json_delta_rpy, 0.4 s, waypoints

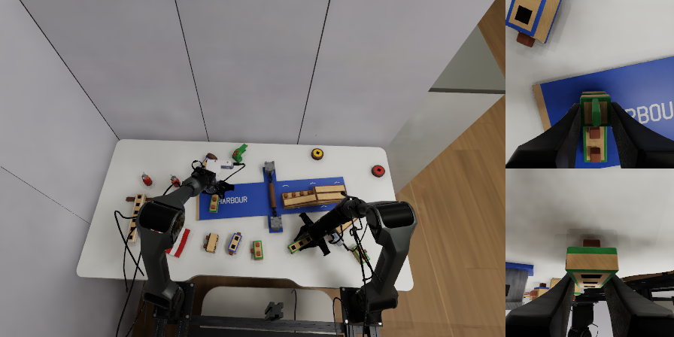R 194 -124 28, -33 60 -72, -88 -48 0, 31. L 394 201 56, 27 -3 -96, -8 -100 1, 30. Camera -82 42 1089, 48 1 -88, 2 -100 0

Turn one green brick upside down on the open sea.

{"right": {"position": {"x": 0.1, "y": -0.1, "z": -0.1}, "grip": 0.18}, "left": {"position": {"x": -8.2, "y": 4.2, "z": -1.5}, "rotation": {"roll": 0.3, "pitch": 1.0, "yaw": 0.1}, "grip": 0.17}}
